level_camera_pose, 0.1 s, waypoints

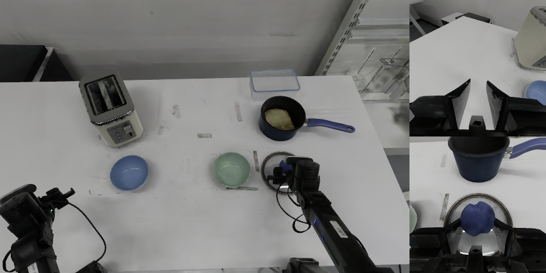R 291 829 346, 2 71 70, 100 0 -3, 53. L -467 711 213, -45 64 62, 81 1 58, 34. Camera 862, 0 86 51, 100 0 0
R573707336502571570600500497053 L383678303455564562581501558034

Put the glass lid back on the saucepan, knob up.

R573707337502571570600501496030 L381677302451561562578500562036
